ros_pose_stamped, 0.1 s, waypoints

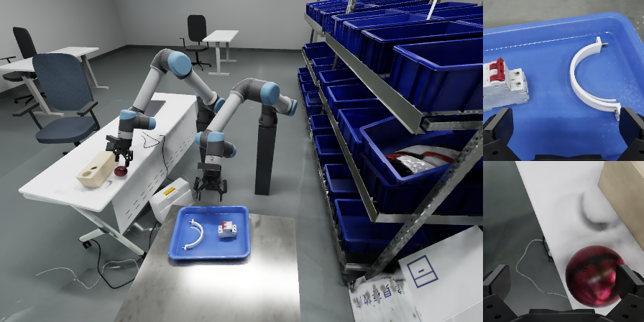R 680 -570 57, 43 -20 -88, -43 -91 0, 85. L 938 13 116, 71 -1 -70, -3 -100 -2, 85. Camera 1552 232 845, -78 -10 -62, -12 99 0
right_pose: {position: {x: 0.6799, y: -0.5697, z: 0.0574}, orientation: {x: 0.947, y: -0.212, z: 0.237, w: 0.051}}
right_gripper: {position: 0.0849}
left_pose: {position: {x: 0.9382, y: 0.0125, z: 0.1158}, orientation: {x: -0.923, y: 0.019, z: -0.385, w: 0.001}}
left_gripper: {position: 0.0849}

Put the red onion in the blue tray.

right_pose: {position: {x: 0.6800, y: -0.5714, z: 0.0539}, orientation: {x: 0.948, y: -0.214, z: 0.231, w: 0.049}}
left_pose: {position: {x: 0.9725, y: -0.0029, z: 0.0992}, orientation: {x: -0.914, y: -0.003, z: -0.406, w: 0.004}}
